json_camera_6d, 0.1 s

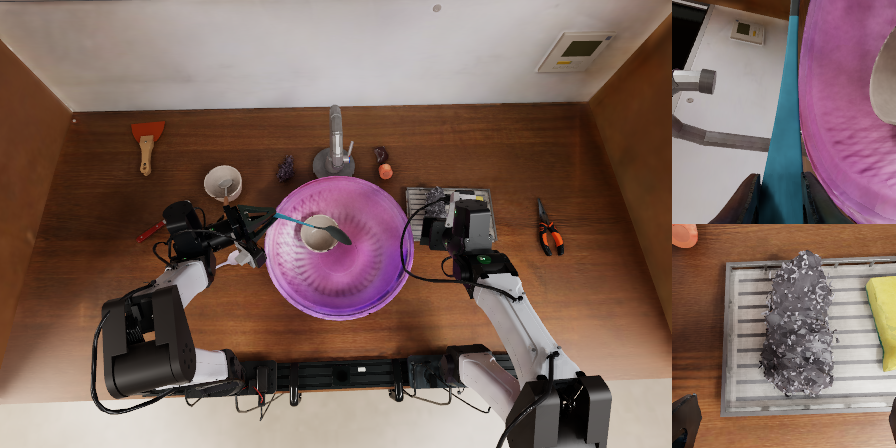R 256 -2 847, 4 -33 94, 100 5 -2, 85. L -145 -19 804, 88 -38 28, -1 59 81, 20. Camera 915, 1 -36 -93
{"right": {"position": [0.256, -0.002, 0.847], "rotation": [0.044, -0.941, -0.335, 0.998, 0.054, -0.021], "gripper": 0.085}, "left": {"position": [-0.145, -0.019, 0.804], "rotation": [0.474, 0.715, -0.514, -0.006, 0.587, 0.810], "gripper": 0.020}}

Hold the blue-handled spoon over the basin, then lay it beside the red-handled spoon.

{"right": {"position": [0.258, -0.003, 0.847], "rotation": [0.042, -0.940, -0.340, 0.998, 0.051, -0.019], "gripper": 0.086}, "left": {"position": [-0.145, -0.020, 0.804], "rotation": [0.475, 0.715, -0.514, -0.006, 0.586, 0.810], "gripper": 0.007}}
